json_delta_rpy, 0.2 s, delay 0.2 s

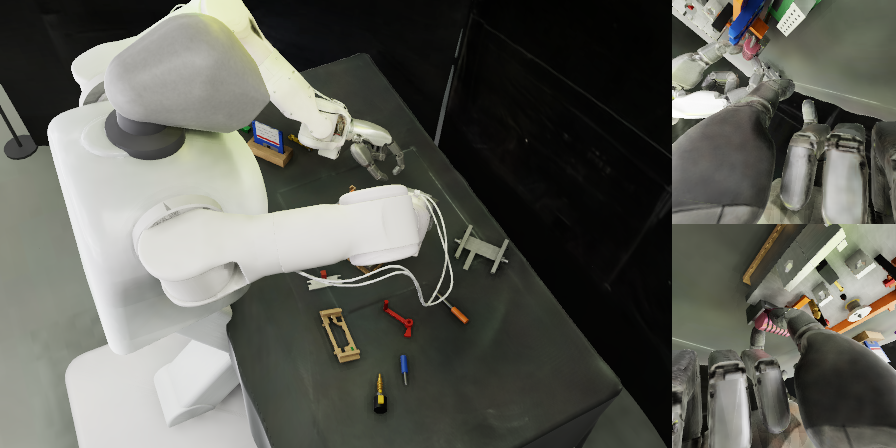R 501 -57 59, 1 18 -98, -97 -23 -6, 15, tips -46 -84 195, -43 -106 195, -27 -77 97, -8 -79 92, 11 -86 81. L 535 60 87, 14 -60 -79, 97 23 -1, 20, tips -46 78 194, -46 107 193, -27 78 98, -5 79 94, 13 85 84. Camera -59 -776 1223, 29 53 -80, 89 -46 1

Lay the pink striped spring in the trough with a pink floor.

{"right": {"grip": 0.26}, "left": {"grip": 0.23}}
